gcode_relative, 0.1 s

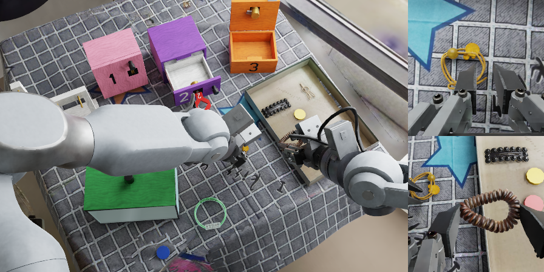R 456 -202 82, 61 17 -77, 26 -96 -1, 59. L 462 -90 23, 16 -38 -91, -92 -40 0, 20. Camera 109 68 987, 40 -7 -92, -17 -99 0

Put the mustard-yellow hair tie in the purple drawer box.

T1 G91 G1 X23.6 Y0.1 Z1.7 A0.0 B0.2 C-1.6 S52.8
T2 G91 G1 X0.6 Y-0.2 Z-3.5 A0.0 B0.0 C0.0 S18.7
